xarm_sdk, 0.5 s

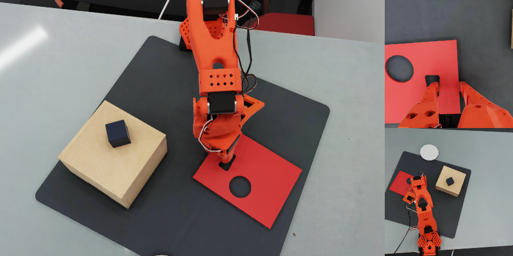R 242 58 20, 4 1 -100, -49 -87 -3, 26. Camera 419 45 514, -40 -7 -91, -16 99 -1
arm.set_servo_cartesian([241.6, 57.6, 19.5, -178.1, -1.9, -29.2])
arm.set_gripper_position(190)

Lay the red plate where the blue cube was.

arm.set_servo_cartesian([240.9, 59.4, 19.5, -178.7, -1.2, -28.4])
arm.set_gripper_position(301)
